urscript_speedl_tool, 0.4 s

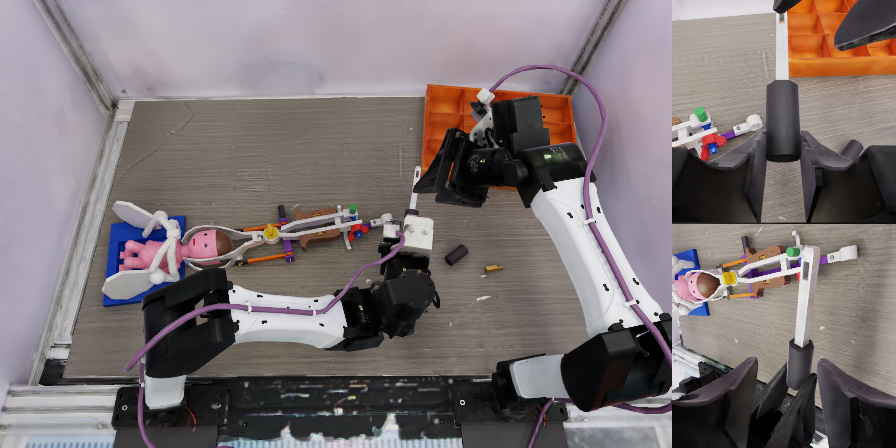R 148 710 466, -52 71 48, 81 59 1, 46. L 114 772 414, 20 9 98, 98 -4 -20, 24. Camera 962, -1 87 49, 100 2 0

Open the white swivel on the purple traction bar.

speedl(in_tool([0.017, 0.020, 0.090, -0.24, -0.17, -0.13]), a=5) # right
rq_move(121) # right
speedl(in_tool([-0.110, -0.029, -0.020, 0.04, -0.16, 0.01]), a=5) # left
rq_move(255) # left
